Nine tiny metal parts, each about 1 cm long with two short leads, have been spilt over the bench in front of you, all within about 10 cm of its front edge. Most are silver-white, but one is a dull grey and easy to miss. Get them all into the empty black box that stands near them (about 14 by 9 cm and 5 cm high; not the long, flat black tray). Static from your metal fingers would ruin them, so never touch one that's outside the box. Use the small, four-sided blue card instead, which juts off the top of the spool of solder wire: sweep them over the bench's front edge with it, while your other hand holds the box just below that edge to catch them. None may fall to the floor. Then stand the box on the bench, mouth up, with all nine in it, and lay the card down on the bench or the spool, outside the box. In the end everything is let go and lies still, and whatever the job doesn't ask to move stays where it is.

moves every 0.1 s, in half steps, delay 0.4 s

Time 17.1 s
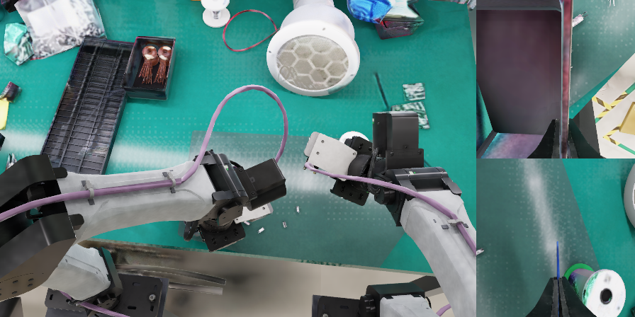C566 R541682326468582547543468585000 L489695295492599510532512406004

R497530478466530506500 L525498422502544494497
R501526482474524504500 L520496443502532494497
R499526482472524504500 L522502442502520496497
R495526480472526504500 L526508436502510496497
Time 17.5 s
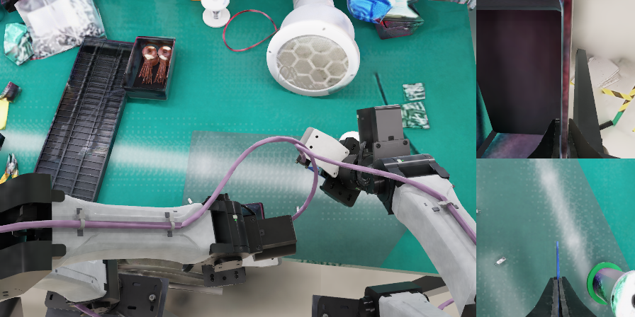C566 R538686323468587537554484583000 L492695282496599511505511401004

R497522484476520503500 L523506450
R495524480474522504500 L528522460501498492497
R493526480472524506500 L532538472499492490497
R491534481472522508500 L529564480500494492497
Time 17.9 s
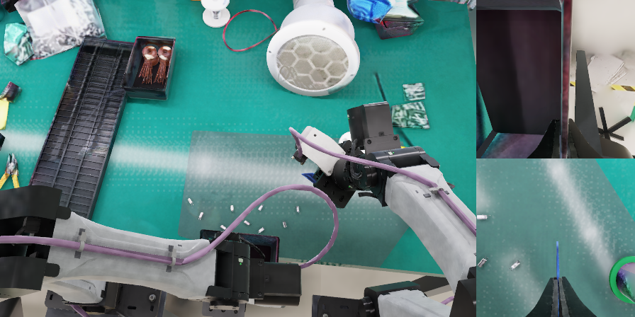C566 R537689322468590529563497578000 L494697271497599512487512401004

R491540481472520508500 L519580489500496492497
R495530484480514505500 L514558497500496492497
R497524488488510503500 L520552499499498490497
R499518490494506500500 L526546498499498488497
